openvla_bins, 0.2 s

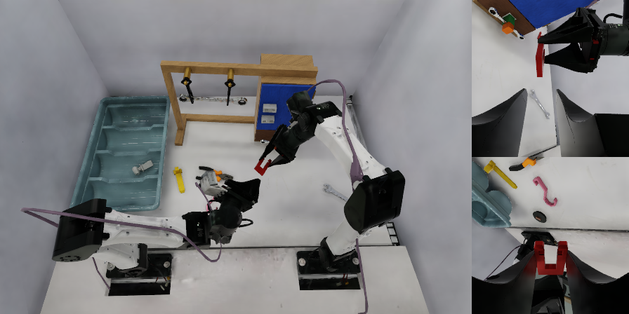R 99 9 849, -51 40 76, 74 66 14, 34. L 48 78 788, 31 -74 60, 50 -41 -76, 35. Camera 942, 1 -53 -85

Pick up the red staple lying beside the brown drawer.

128 128 128 128 128 128 0 128 128 128 128 127 128 96
